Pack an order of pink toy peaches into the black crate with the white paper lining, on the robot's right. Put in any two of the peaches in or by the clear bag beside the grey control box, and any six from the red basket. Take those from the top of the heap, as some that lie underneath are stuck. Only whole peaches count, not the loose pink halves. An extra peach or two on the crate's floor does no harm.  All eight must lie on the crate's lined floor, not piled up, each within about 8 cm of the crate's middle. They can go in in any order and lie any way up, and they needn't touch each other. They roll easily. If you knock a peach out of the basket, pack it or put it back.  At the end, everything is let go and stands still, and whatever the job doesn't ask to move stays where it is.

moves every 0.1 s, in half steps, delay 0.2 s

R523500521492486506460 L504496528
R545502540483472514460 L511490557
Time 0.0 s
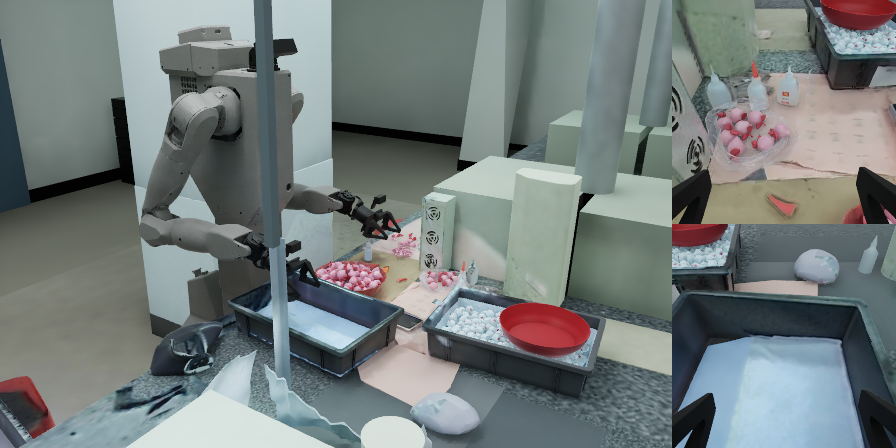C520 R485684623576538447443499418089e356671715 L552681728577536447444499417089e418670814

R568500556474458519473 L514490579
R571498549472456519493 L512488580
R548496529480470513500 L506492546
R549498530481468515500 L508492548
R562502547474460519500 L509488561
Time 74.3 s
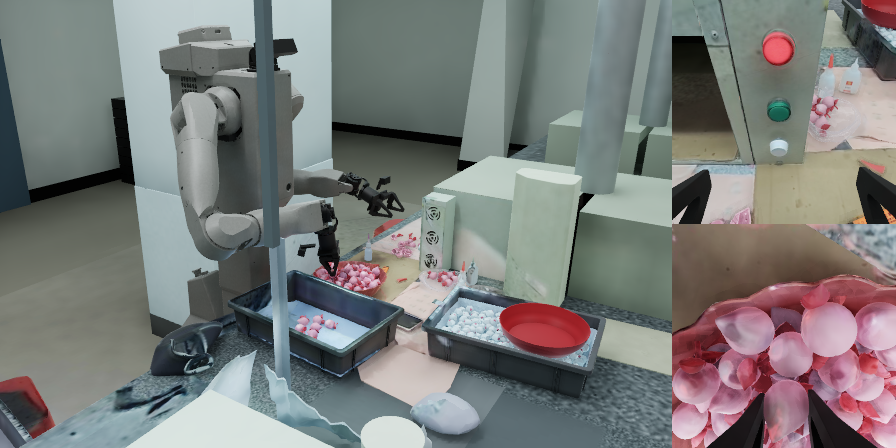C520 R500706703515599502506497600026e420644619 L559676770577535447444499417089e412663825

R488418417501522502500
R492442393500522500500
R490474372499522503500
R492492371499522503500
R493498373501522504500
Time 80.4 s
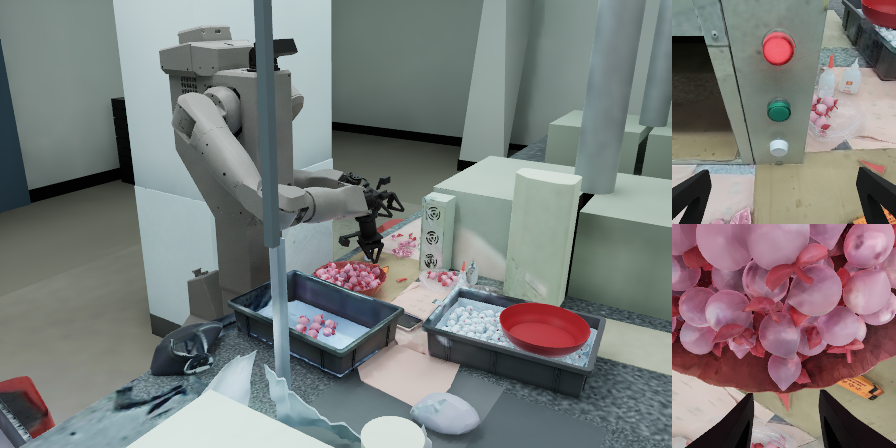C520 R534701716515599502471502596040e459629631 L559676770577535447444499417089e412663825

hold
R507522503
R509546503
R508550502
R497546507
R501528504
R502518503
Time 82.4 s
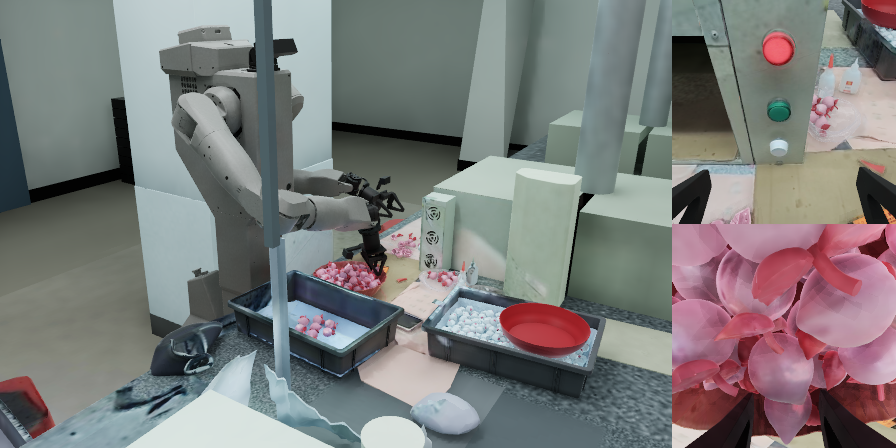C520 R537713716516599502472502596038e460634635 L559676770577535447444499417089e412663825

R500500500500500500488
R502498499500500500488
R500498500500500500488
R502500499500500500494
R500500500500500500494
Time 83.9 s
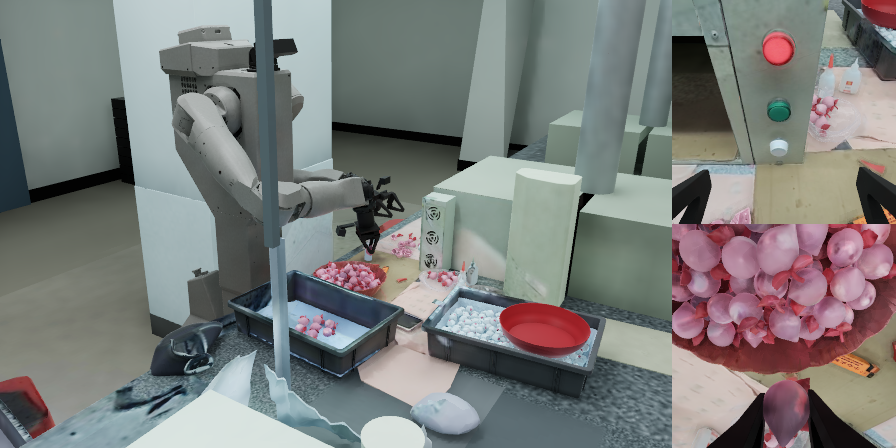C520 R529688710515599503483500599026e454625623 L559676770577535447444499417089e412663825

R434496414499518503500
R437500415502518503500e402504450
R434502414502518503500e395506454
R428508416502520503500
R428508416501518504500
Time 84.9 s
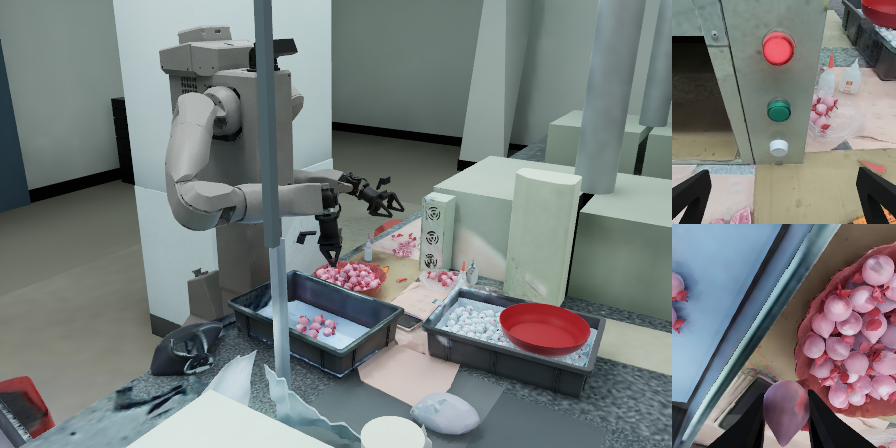C520 R498686670512599502512497599026e410617599 L559676770577535447444499417089e412663825

R429506418501518504500
R428506420502518503500
R432510415502518503500
R433516413501518504500
R435540416499520503500
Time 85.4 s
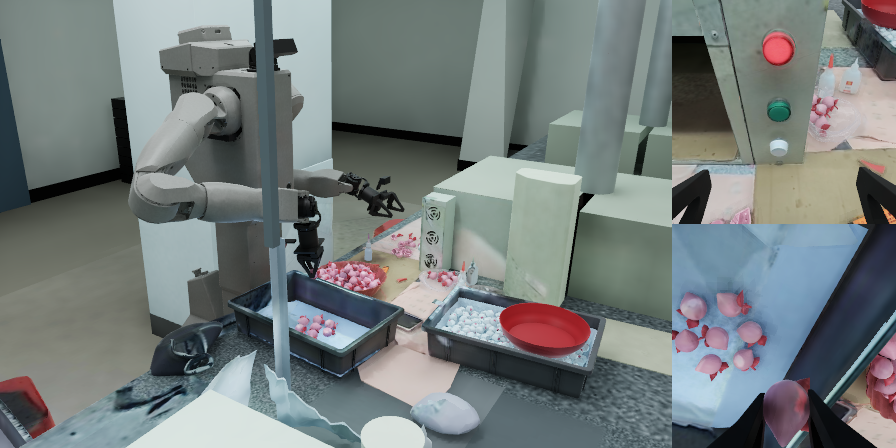C520 R484687653511599502526495596026e388611596 L559676770577535447444499417089e412663825

R437560419501520502500
R448588436501522504500
R462604453502522506500
R485592484503514505500
R497574502502508503500
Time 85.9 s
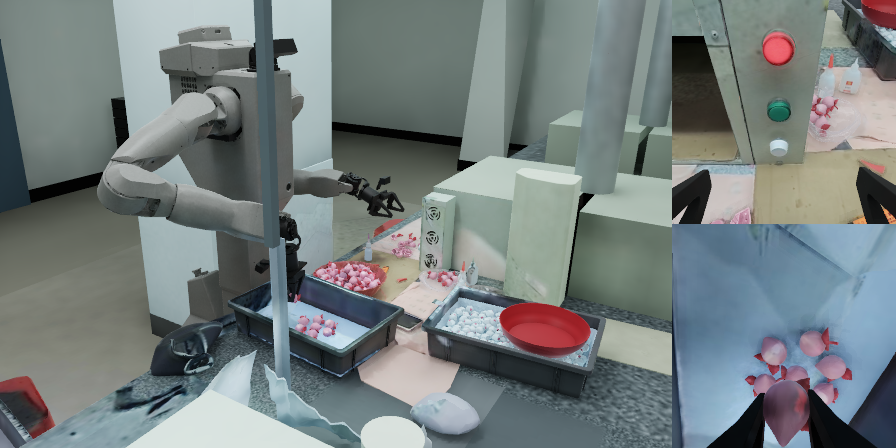C520 R470703633509600501544495590026e372607597 L559676770577535447444499417089e412663825

R504550509e509536511
R504536507e505530511
R496530505
R492528506
R499514503
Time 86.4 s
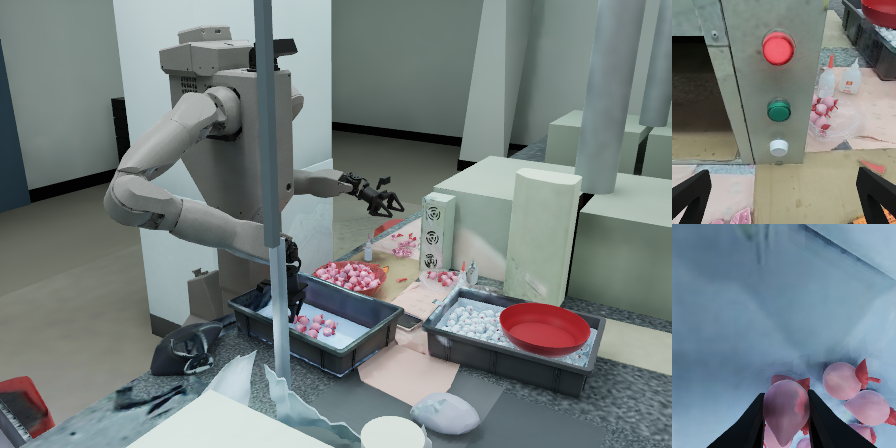C520 R471714633508600502547495588026e374614599 L559676770577535447444499417089e412663825

R501508502
R501504502500500500516
R500504500500500500516
R500502500500500500512
hold
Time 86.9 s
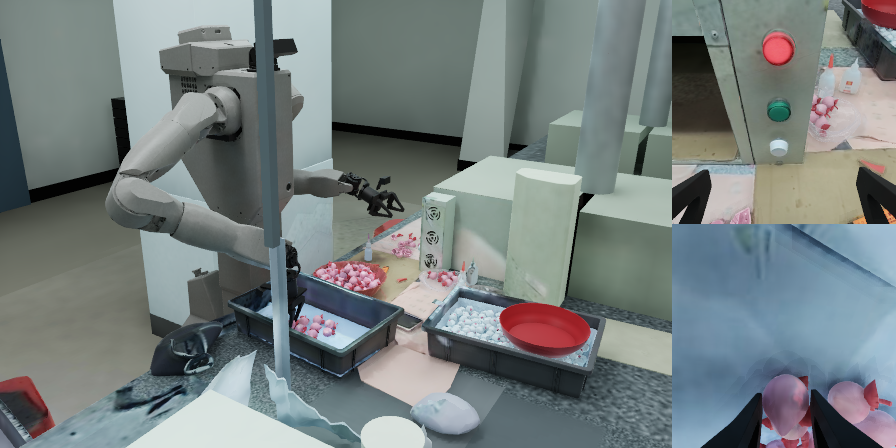C520 R471717633508600502547495588034e374615599 L559676770577535447444499417089e412663825

hold
hold
R497480499
R496458501
R502424499
R512400490
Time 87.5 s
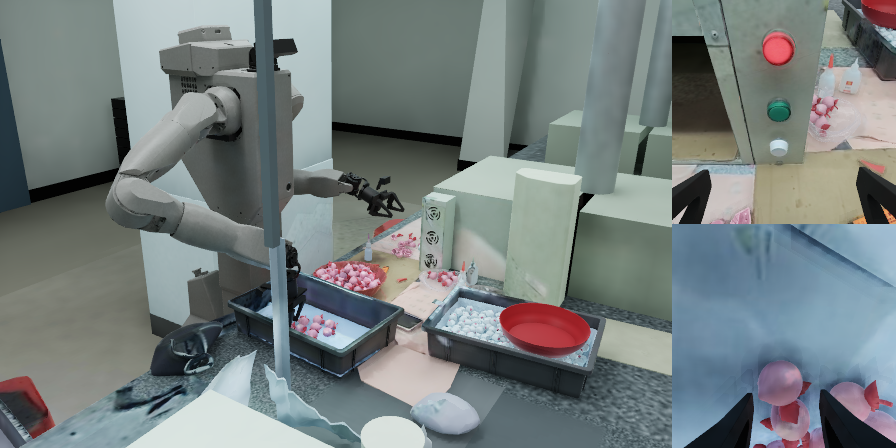C520 R470716634507600502547495588041e374614599 L559676770577535447444499417089e412663825

R543396481
R566406480
R580424483
R585436487
R568454491
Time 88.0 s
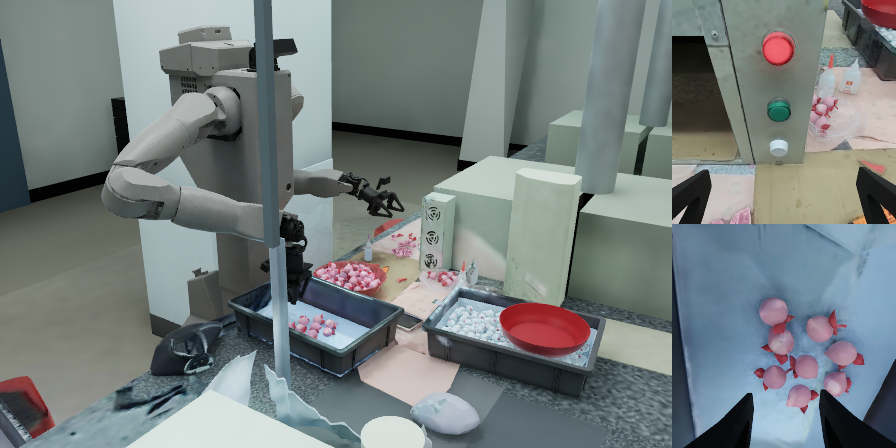C520 R477694632506600502548495588041e375608597 L559676770577535447444499417089e412663825

R551466493
R526482495
R509494499
R500498500
hold
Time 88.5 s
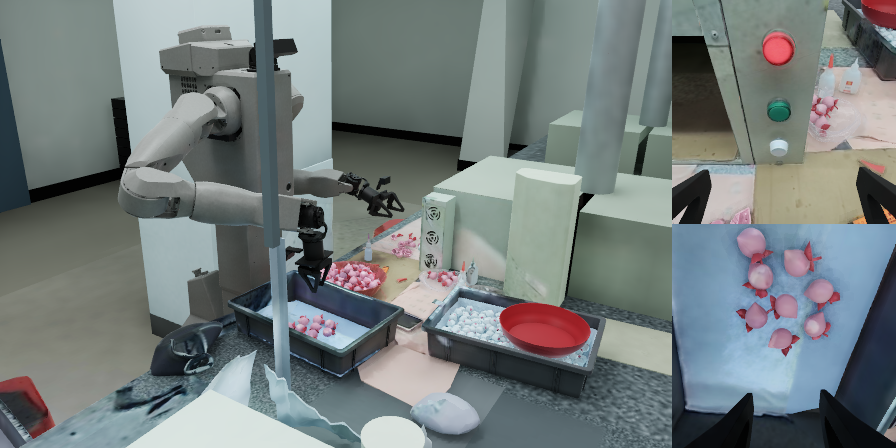C520 R490685629508600502548495588041e384609595 L559676770577535447444499417089e412663825

hold
R478514503500494500500
R457532507500488500500
R428552511498484501500
R412562512499482503500
R415566513499480503500
R422570509498480501500
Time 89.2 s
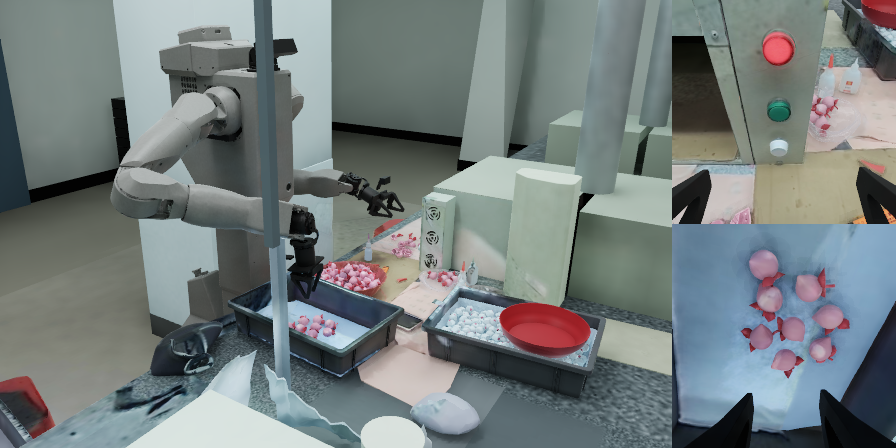C520 R480694632509600502537495593041e378609596 L559676770577535447444499417089e412663825

R445578508498482501500
R462584508499484503500
R486572504501490502500
R501558504
R505540504
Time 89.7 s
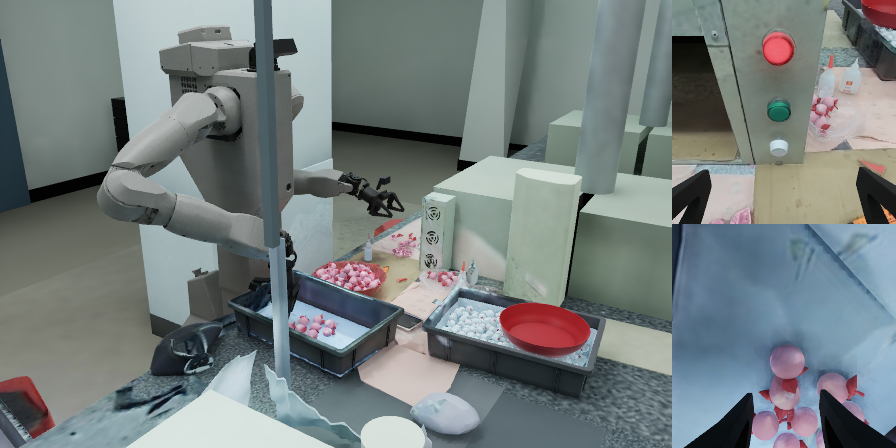C520 R468711633508600502524497597041e370611598 L559676770577535447444499417089e412663825

R507530503
R504520502
R502516503
R501514504
R501510502
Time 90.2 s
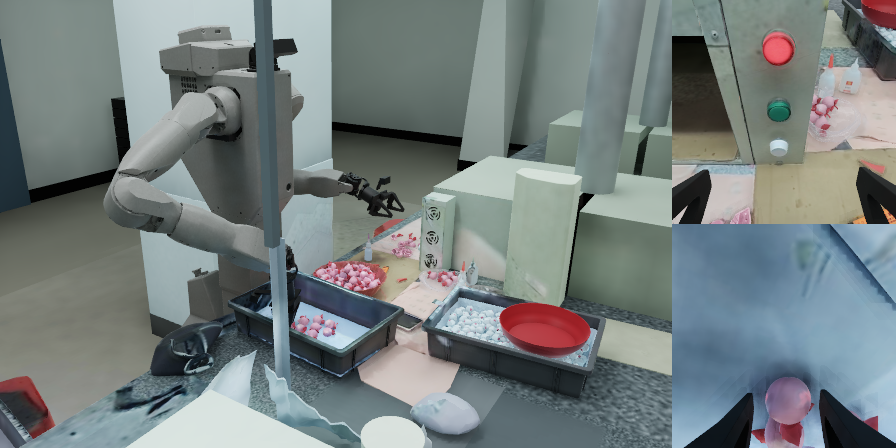C520 R468719633508600502522496597041e373615599 L559676770577535447444499417089e412663825

R501506502
hold
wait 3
R501500502500500500494
R501500502500500500494
R500500500500500500488
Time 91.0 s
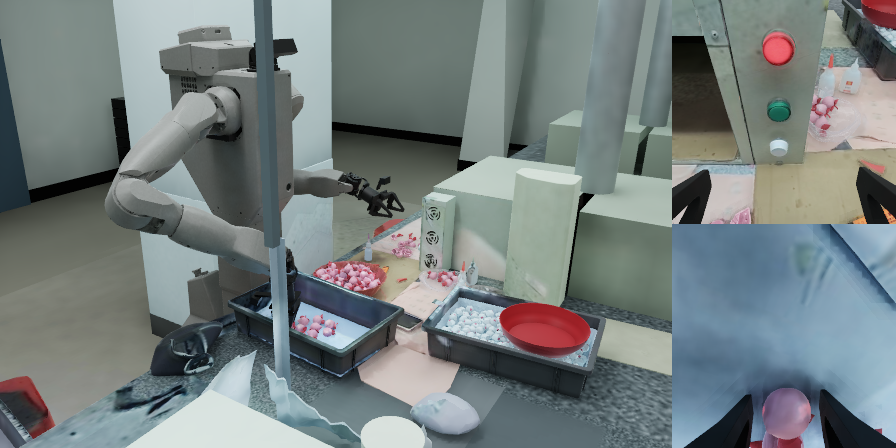C520 R468721633508600502522496597040e374616600 L559676770577535447444499417089e412663825

R500500500500500500488
R500500500500500500488
R500500500500500500488
R500500500500500500494
R500500500500500500494
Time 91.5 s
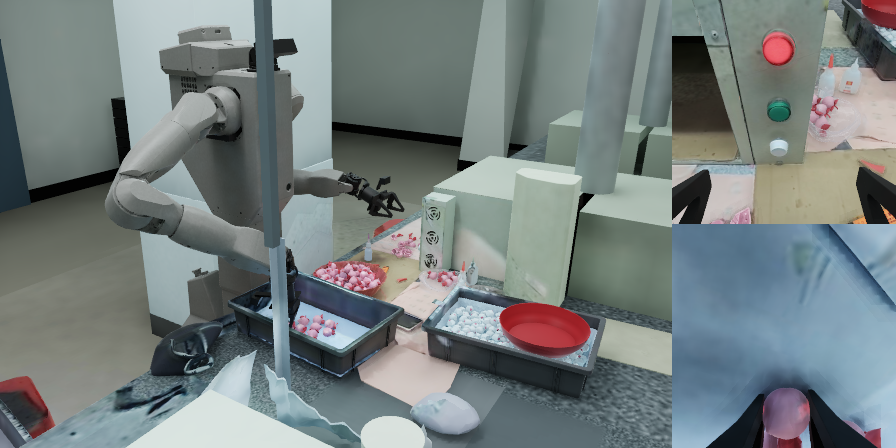C520 R468721634508600502522496597026e374616600 L559676770577535447444499417089e412663825

R501492497500500500494
R502486496500500500504
R501460494498508501500
R498438494497516502500
R521444467494532502500
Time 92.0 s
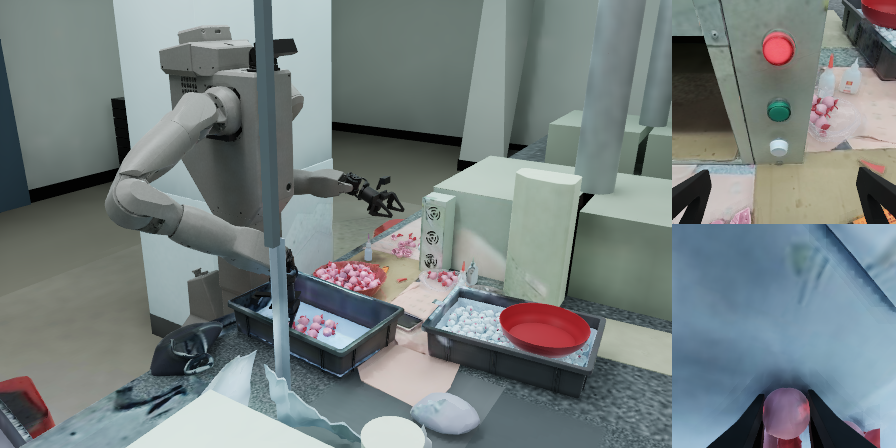C520 R468720634507600502524496597026e374615600 L559676770577535447444499417089e412663825

R539466436489546502500
R542500429488548503500
R541522446491542504500
R525536476495526503500
R511538495498512501500
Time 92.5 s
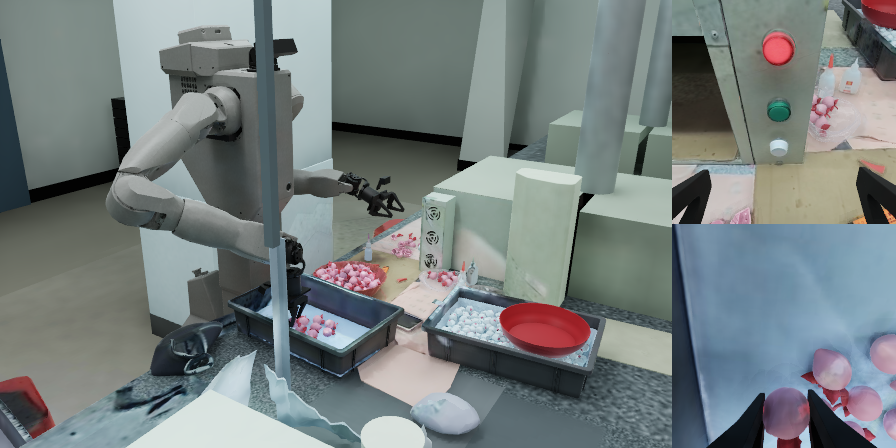C520 R474712622503600493554504584026e376614599 L559676770577535447444499417089e412663825

R499530503
R499524503
R501514497
R502508499
R503504501500500500514
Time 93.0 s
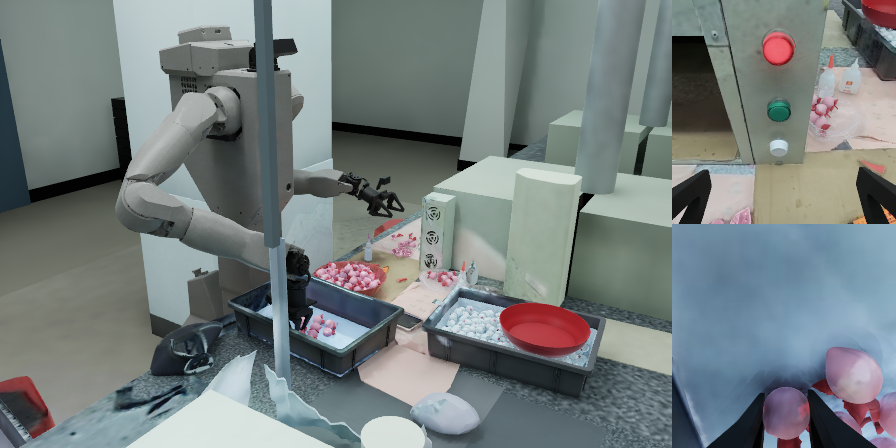C520 R476719620501600491562506578026e380618600 L559676770577535447444499417089e412663825

R501504502500500500513
R501502502500500500509
hold
hold
hold
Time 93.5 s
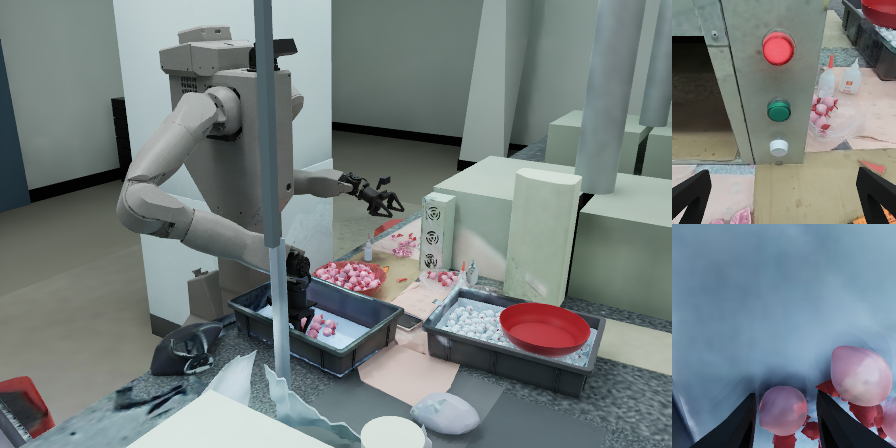C520 R476720620501600491562506578037e380618600 L559676770577535447444499417089e412663825

R499472503
R499444506
R508404512
R518374502
R538372506
R547382512
R545412514
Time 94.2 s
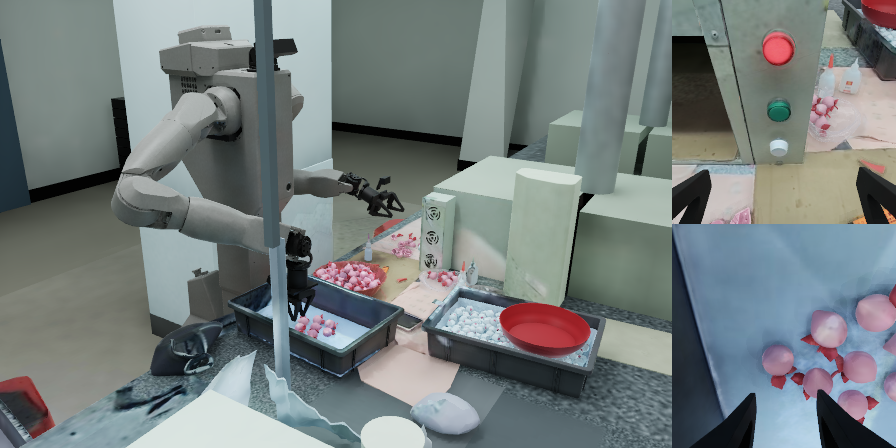C520 R477702623500600492562507578037e379614598 L559676770577535447444499417089e412663825

R539434512e522502497
R522466507e511508502
R502496511
R491510508
R498502504
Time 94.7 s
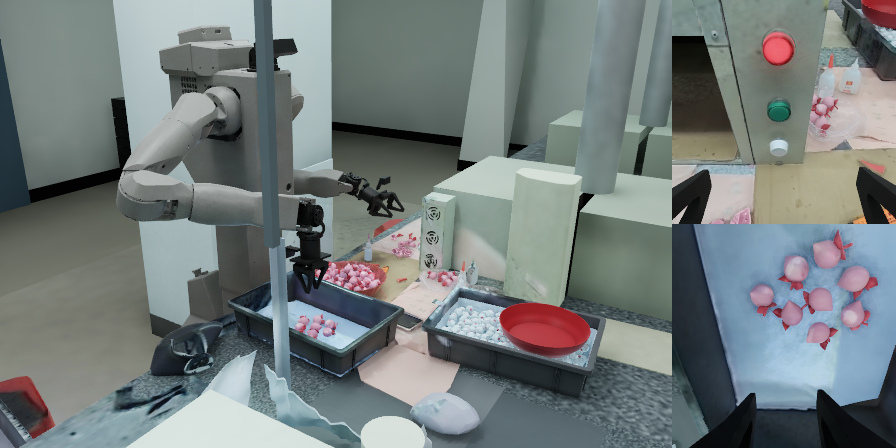C520 R486685624502599490563506578037e383611596 L559676770577535447444499417089e412663825

hold
hold
hold
hold
hold
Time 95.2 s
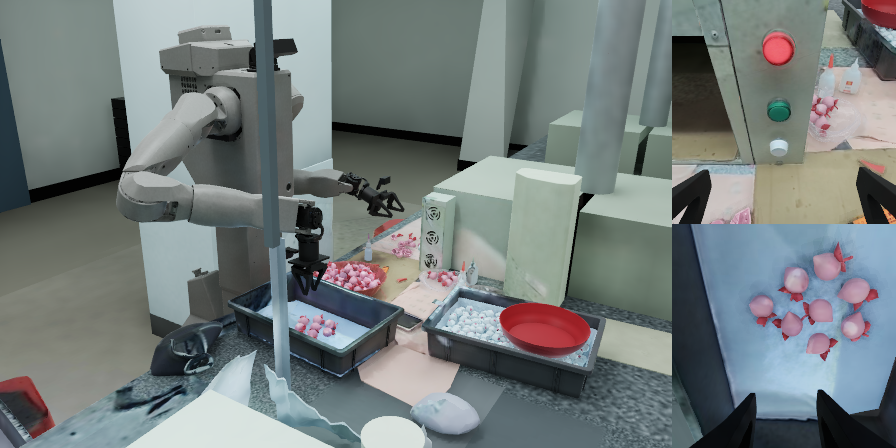C520 R484686625501600491562507578037e383611596 L559676770577535447444499417089e412663825

hold
hold
hold
hold
hold
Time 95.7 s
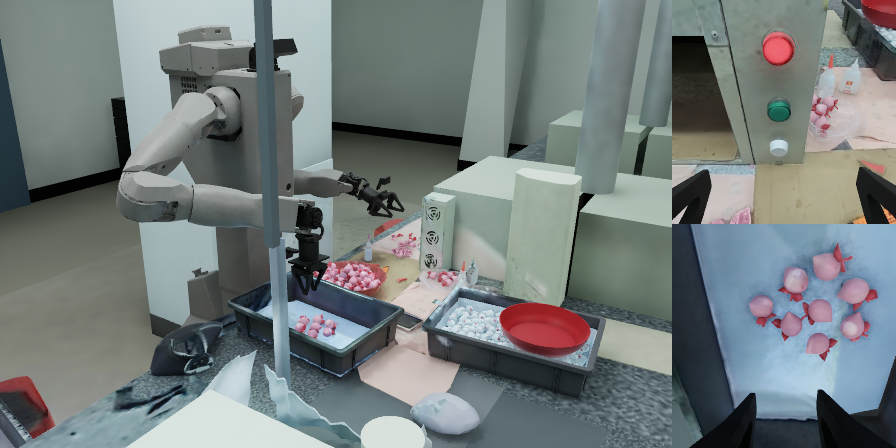C520 R484686625501600491562506578037e383611596 L559676770577535447444499417089e412663825

hold
hold
hold
hold
hold
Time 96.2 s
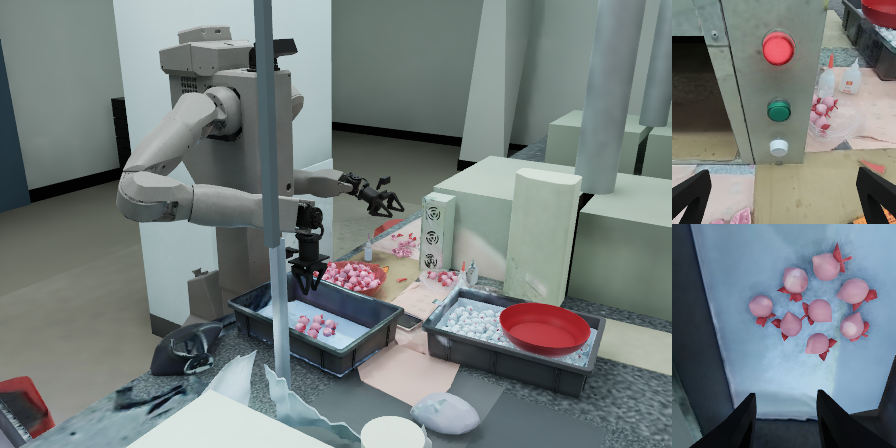C520 R484686625501600491562506578037e383611596 L559676770577535447444499417089e412663825

done
